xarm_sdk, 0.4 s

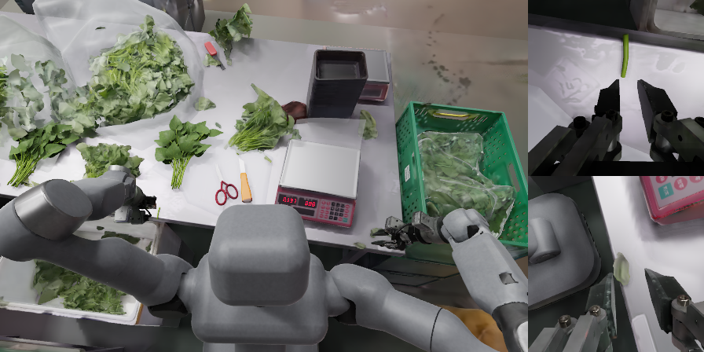R 205 -385 97, 13 48 -87, 96 -27 0, 29. L 315 412 64, 18 0 -98, -1 100 0, 17. Camera -86 -6 1095, 47 1 -88, 2 -100 0
right.set_servo_cartesian([204.7, -385.4, 96.8, -179.8, -29.5, 74.5])
right.set_gripper_position(280)
left.set_servo_cartesian([315.1, 411.8, 63.8, -179.8, 10.2, -179.2])
left.set_gripper_position(161)

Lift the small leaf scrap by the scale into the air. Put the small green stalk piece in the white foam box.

right.set_servo_cartesian([196.5, -404.7, 80.1, -180.0, -29.6, 73.9])
right.set_gripper_position(288)
left.set_servo_cartesian([315.1, 411.9, 63.7, -179.9, 10.2, -179.1])
left.set_gripper_position(154)
